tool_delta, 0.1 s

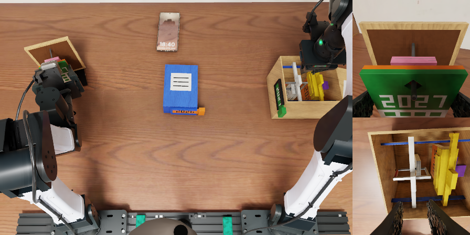R 352 697 384, 0 100 1, 100 0 1, 25. L -344 756 407, -30 22 93, 95 0 31, 74. Camera 883, 0 94 34, 100 0 0

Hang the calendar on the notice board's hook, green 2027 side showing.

R500500500500500500499 L500500500500500500518
